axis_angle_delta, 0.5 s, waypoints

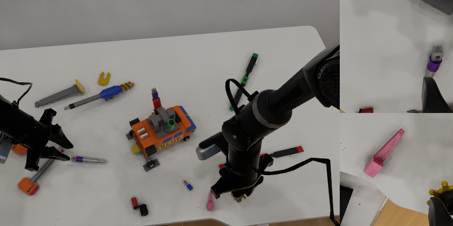R 192 -155 53, -24 -11 -97, 40 -91 0, 20. L 336 239 55, -9 -46 -88, 98 -19 0, 25. Camera 19 24 718, 51 -6 -86, -11 -99 0

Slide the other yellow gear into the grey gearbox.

right position: 0.7 0.8 1.0; rotation: 0.24 -0.90 0.36 1.8; gripper: 0.7
left position: 0.0 0.0 0.0; rotation: 0.11 -0.48 -0.87 0.1; gripper: 2.6
